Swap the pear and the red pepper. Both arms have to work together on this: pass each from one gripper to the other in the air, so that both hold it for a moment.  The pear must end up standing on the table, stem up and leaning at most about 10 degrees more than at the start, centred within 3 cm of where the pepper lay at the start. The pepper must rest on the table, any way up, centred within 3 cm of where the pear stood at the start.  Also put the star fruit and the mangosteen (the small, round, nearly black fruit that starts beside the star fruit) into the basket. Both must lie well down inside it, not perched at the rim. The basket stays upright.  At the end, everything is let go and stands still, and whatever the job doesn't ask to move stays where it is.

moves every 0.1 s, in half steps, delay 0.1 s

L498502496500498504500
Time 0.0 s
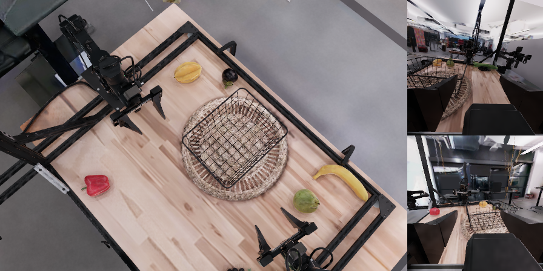C573 R541741268445495584584501555080 L460746334563502423424485437080

L495502495503496506500
L485502490504492514500
L478508483507490521500
L465512474510486531500
L460516469512480537500
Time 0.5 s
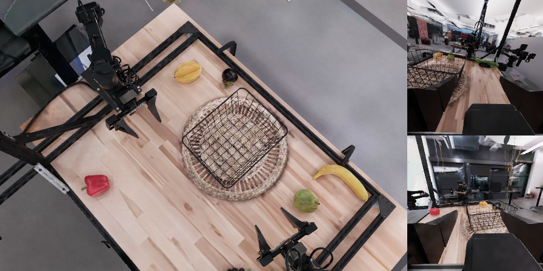C573 R541741268445495584584501555080 L456748330566513426429480433080

L453516463515478539500
L451518464515476541500
L445518458515476544500
L440520457518478546500
L436520455518474550500
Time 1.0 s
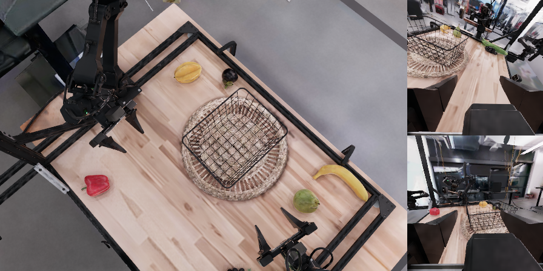C573 R541741268445495584584501555080 L444752321568547444453469417080

L434522454520474552500
L430520450521472554500
L428522450523472554500
L428520450521472556500
L427520448521472556500
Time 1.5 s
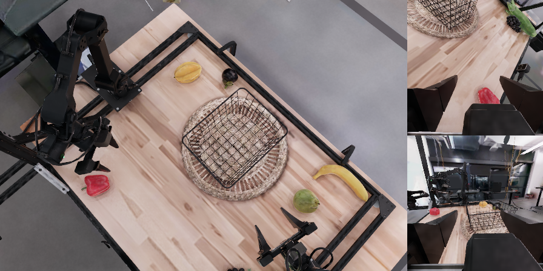C573 R541741268445495584584501555080 L426758310549582472490473404080

L427520448521472556500
L428520450521472554500
L434516456520474548500
L443512459517478544500
L460508473510484531500
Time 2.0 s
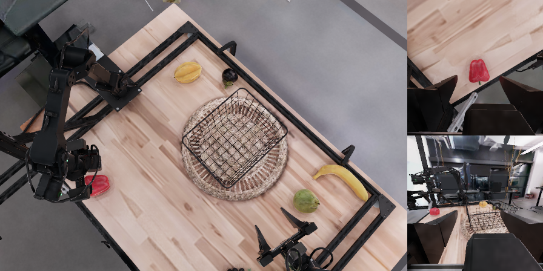C573 R541741268445495584584501555080 L409764298511599496522494403080

L476506483506490519500
L491502493503496506500
L496498498
L500500500
hold
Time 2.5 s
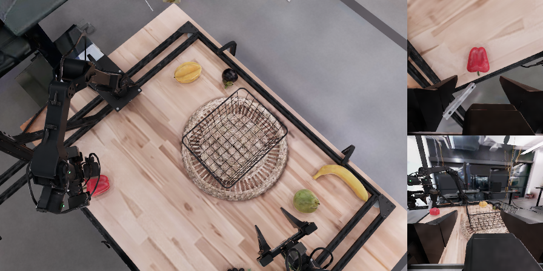C573 R541741268445496584584501555080 L404765295500600501529501404080

hold
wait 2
L502506498
L502516498
L504532498
L504544500
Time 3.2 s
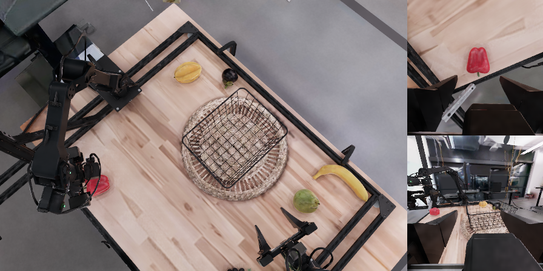C573 R541741268445496584584501555080 L405767294500600501529501404080

L504556498
L502562498
L502560498
L500552498
L500540498
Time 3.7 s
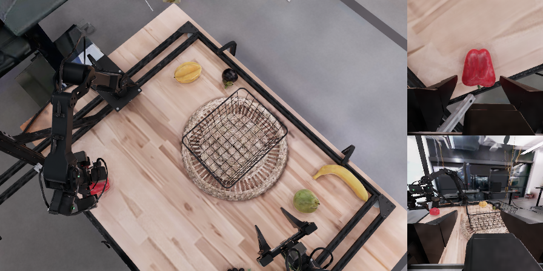C573 R541741268445496584584501555080 L405781294500600501529501404080

L500532500
L500518500
L500510500
hold
hold
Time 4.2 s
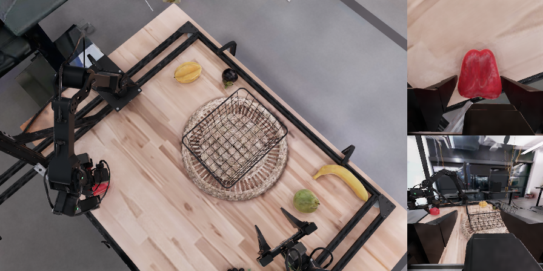C573 R541741268445496584584501555080 L405786294500600501529501404080

hold
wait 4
L500502500502500500460
L500500500502498500460
L500500500500500500460
L500500500500500500460
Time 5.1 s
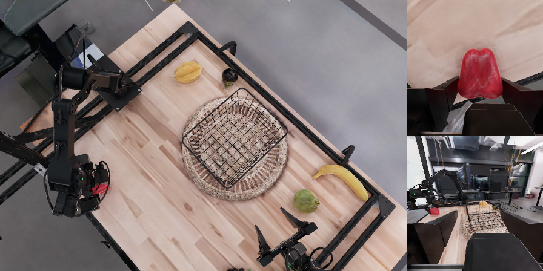C573 R541741268445496584584501555080 L405787294500600501529501404065

L502500502500500500460
L500498502500500500460
L500488502
L500478502
L506456499498500498490
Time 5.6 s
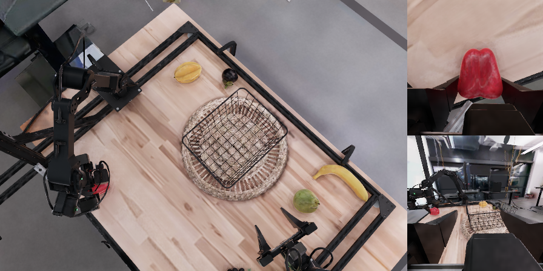C573 R541741268445496584584501555080 L405785294500600501529501404064

L510442501497502494490
L530438500494510483490
L548440498491514473490
L572448495487520459490
L586454494484524452490
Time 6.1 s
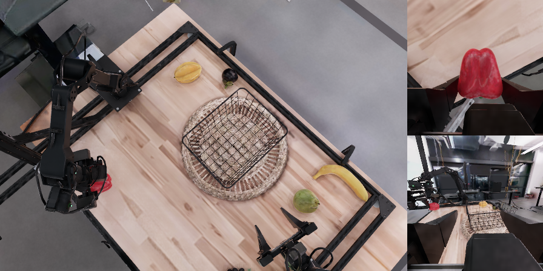C573 R541741268445496584584501555080 L412772294514599496521493403064

L594458495484526448490
L594458495482528448490
L592460495483528446490
L594458493481526446490
L592458495484526448490
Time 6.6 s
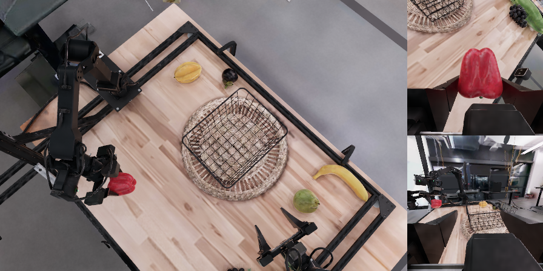C573 R541741268445496584584501555080 L435762292551582474489476404064

L590460495484526448490
R492496501 L586460496484524450490
R486490502 L582462496484524452490
R468476502502498502500 L578462497486524453490
R452470504 L576464497486522453490
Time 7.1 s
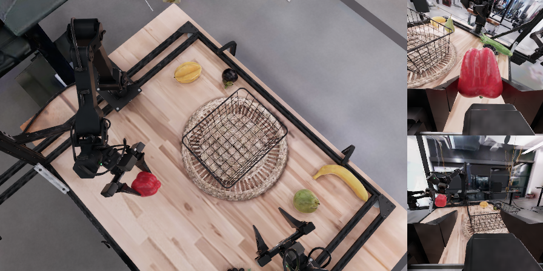C573 R540740268445496583583501555080 L455753290570553452459473413064

R428464505504498503500 L576464495486522453490
R414462506506498503500 L576462495486524453490
R400470506506496503500 L578458495484526452490
R392478509506496503500 L580460494484526450490
R400492508504496503500 L574466495486524453490
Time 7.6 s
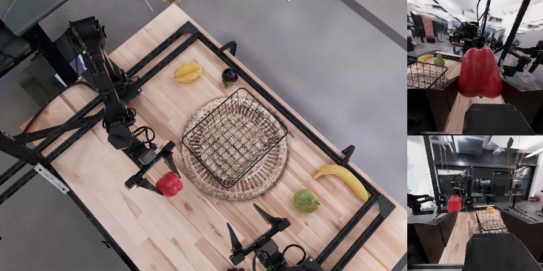C573 R518732269442492581582500558080 L477743288570513430431486429064

R410498507504498503500 L564466496487522457490
R438504505 L542478497490516471490
R462504503502498500500 L526486497496510482490
R484506502 L510496499499504494490
R494502501 L504496500
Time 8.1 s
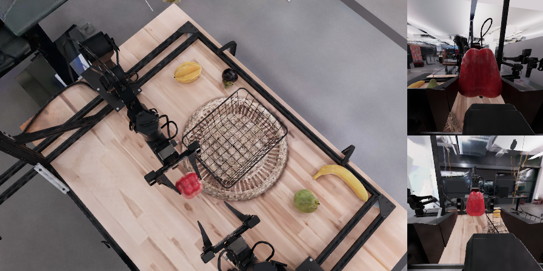C573 R502733270441489580581499559080 L490738287559490420420499440064

hold
hold
hold
R495498507
R490498513
R479496527
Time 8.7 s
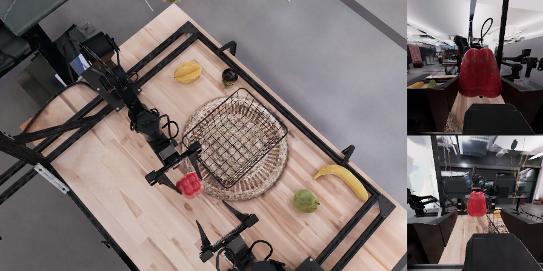C573 R501733271441489580580499559080 L490737287559490420419499441064

R470494538
R463490547
R460490551
R462492551
R467494544
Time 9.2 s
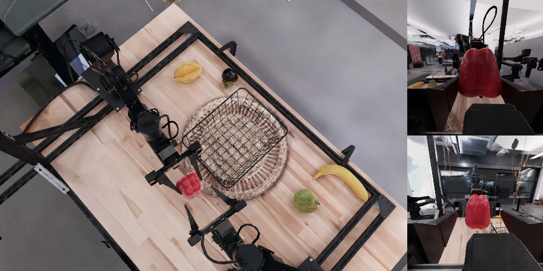C573 R493731282441490580581499559080 L490737287559490420419499441064

R474494533
R481496526
R488498516
R493500507
R496500502
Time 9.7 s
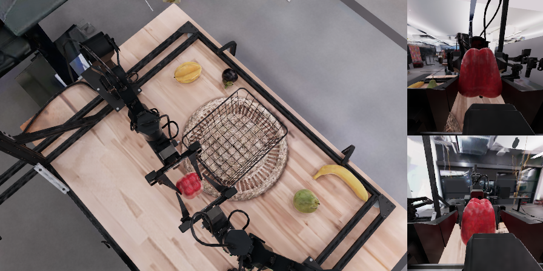C573 R488730289441490580581499559080 L490737287559490420419499441064

hold
hold
hold
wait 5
R500500500502500502460
R500500500502500500460
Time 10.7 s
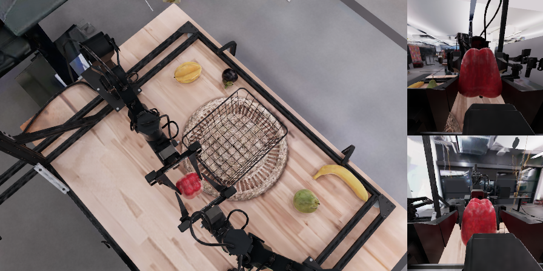C573 R487730289441490580580499559074 L490737287559490420419499441064

R500500500500500500460
R502500500500500500460
R500498500500500500460
R500500500500500500460
hold
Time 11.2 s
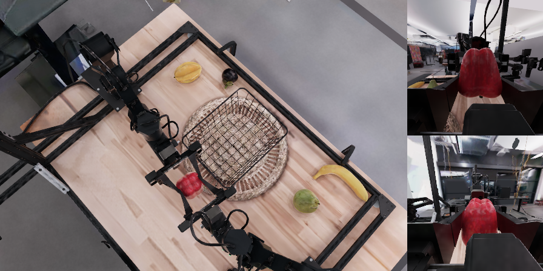C573 R487730289441489580580499560055 L490737287559490420420499441064

hold
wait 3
L500502500500500500517
L502500500500500498517
L500500500500500500515
hold
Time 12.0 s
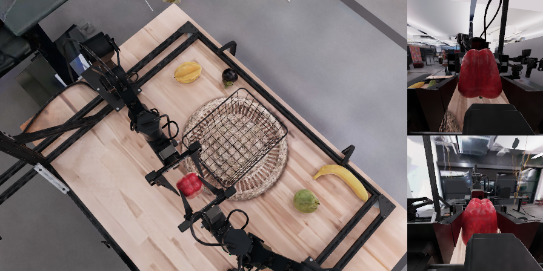C573 R487731289441489580580499560055 L490737287559489420420499441077

L493504509
R502500500 L488504518
R509500489 L472510538
R516502480 L462510555498498502500
R530508468494502497490 L467512576499492510500
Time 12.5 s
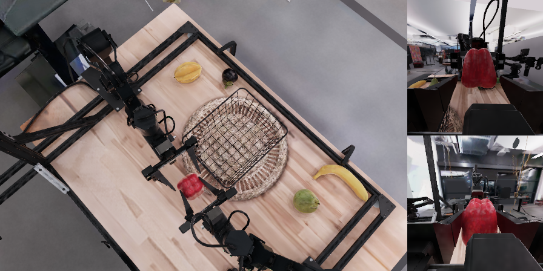C573 R488731288440489580580499560055 L486738292559490420419499441079

R544512465487504495490 L474514590500486520500
R555518469477508491490 L494518601500476532500
R559520475469508490490 L506522604499470542500
R564524480462510486490 L514520603500466546500
R564528482460510487490 L518518601500464548500
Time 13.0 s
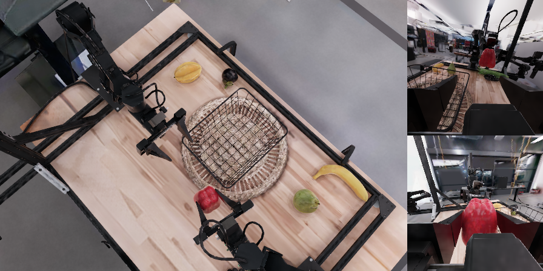C573 R500734280445508583583503555055 L483741316573505432434481427079

R567526484458512485490 L520516598500464548500
R571528483456512485490 L522514596500464550500
R578534481452514484490 L523516594498464551500
R582540478447514482490 L525514594498462551500
R588546477445516480490 L527514587500462550500
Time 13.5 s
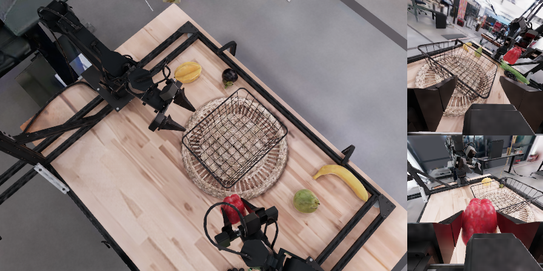C573 R518742276458546578590510543055 L488745340582540458474461412079

R590548475443514481490 L528512585500462552500
R592554475441514479490 L534518583500462552500
R592556475441516479490 L538516582498462553500
R591560473441516479490 L542518582498462553500
R593562473441516479490 L546518581498462553500
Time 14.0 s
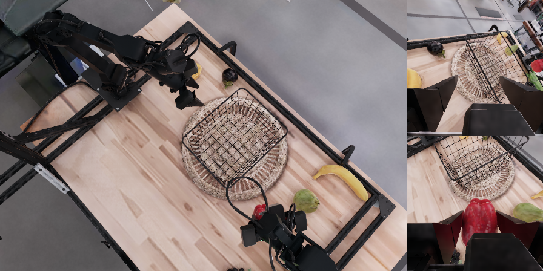C573 R542755270479585548597510524055 L496749362565574484524460412079

R589566473443516481490 L550522581500462550500
R585570474445514480490 L554524582500462550500
R566574480458510485490 L559530586498462553500
R551578486469508490490 L563534587498462553500
R525572493483504494490 L558536582500464546500
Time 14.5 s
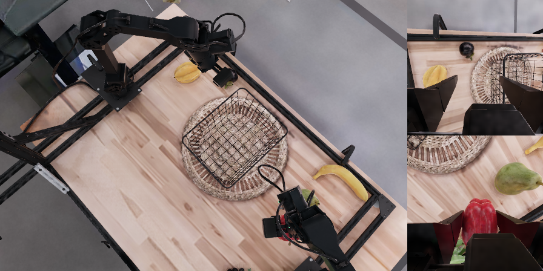C573 R562772264498600508600501510055 L509755382528596499565480427079

R510564497492502497490 L553536572501468540500
R500548498 L538526550501478528500
R500536498 L526516533500486518500
R500520500 L512508515499494508500
R502512500 L505504505
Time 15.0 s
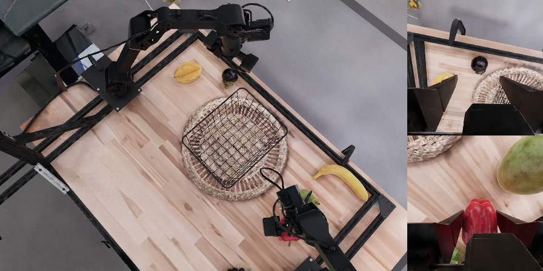C573 R564785263500600503600500508055 L519762395501600502581500442079

R500504500
hold
hold
hold
R500500500500500500526 L502508498
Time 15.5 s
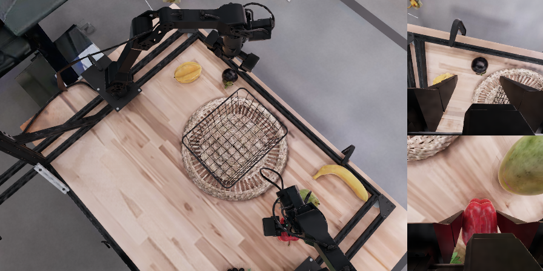C573 R564786263500600503600500508055 L519762396501600502582501442079

R500500500502500500526 L504516498
R500500500500500500522 L506538497
R500500498500500500505 L508552497
L508566497
L506570497
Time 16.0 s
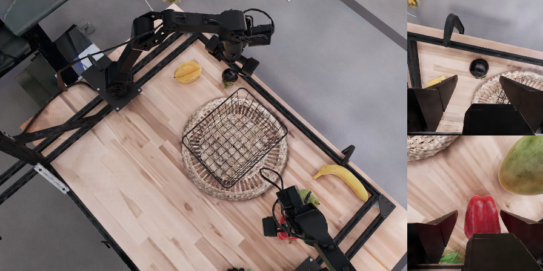C573 R564786263500600503600500508079 L520771395501600502582501442079

L504564500
L502558502
L502546502
L502536502
L500522500
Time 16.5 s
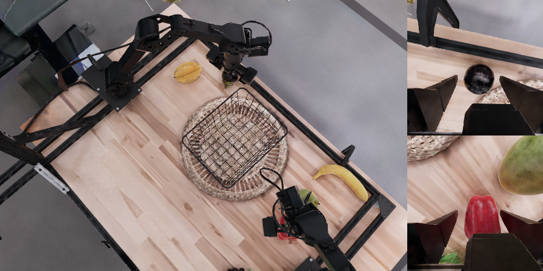C573 R564786263500600503600500508079 L521785395501600502582501442079

L500512500
L498506500
hold
hold
hold
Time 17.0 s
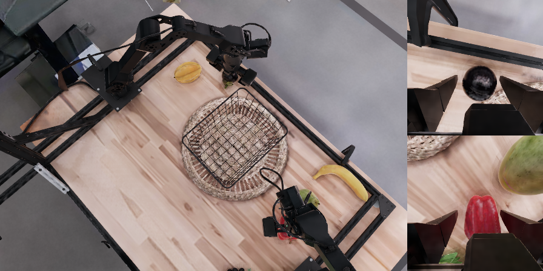C573 R564786263500600503600500508079 L521787395501600502582501442079

hold
R502490500 L500500500500500500460
R502480500 L502500500500500500460
R500456500 L500498500500500500460
R500438498 L500500500500500500460
R506428501506494503500 L500500500500500500460
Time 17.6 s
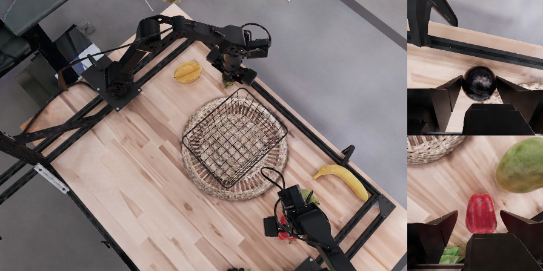C573 R564782263500600503600500508079 L521787395501600502582501442059

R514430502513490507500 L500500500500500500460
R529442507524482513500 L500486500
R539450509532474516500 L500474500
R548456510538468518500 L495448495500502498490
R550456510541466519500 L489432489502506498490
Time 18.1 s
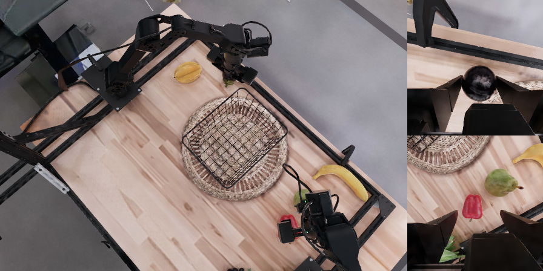C573 R569766264491598517598506519079 L521785395501600502582500442059

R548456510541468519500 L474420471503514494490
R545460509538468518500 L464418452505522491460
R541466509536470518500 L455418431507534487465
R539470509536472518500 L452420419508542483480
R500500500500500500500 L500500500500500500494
